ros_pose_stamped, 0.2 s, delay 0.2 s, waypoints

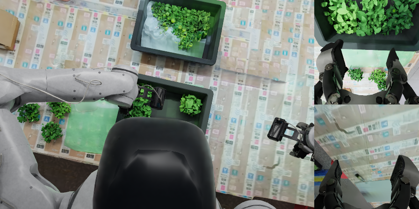R 247 -459 162, 0 0 -100, 94 -34 0, 90. L 320 110 143, 0 0 -100, -100 9 0, 71. Camera 136 -7 1276, 16 2 -99, 11 -99 0
right_pose: {position: {x: 0.2466, y: -0.4589, z: 0.1620}, orientation: {x: 0.818, y: 0.575, z: 0.000, w: 0.001}}
right_gripper: {position: 0.0896}
left_pose: {position: {x: 0.3200, y: 0.1098, z: 0.1428}, orientation: {x: 0.675, y: -0.737, z: 0.002, w: 0.000}}
left_gripper: {position: 0.0708}

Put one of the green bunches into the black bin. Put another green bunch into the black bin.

right_pose: {position: {x: 0.2468, y: -0.4589, z: 0.1622}, orientation: {x: 0.818, y: 0.576, z: 0.000, w: 0.000}}
right_gripper: {position: 0.0897}
left_pose: {position: {x: 0.3731, y: 0.2688, z: 0.1211}, orientation: {x: 0.732, y: -0.681, z: 0.002, w: 0.001}}
left_gripper: {position: 0.0763}
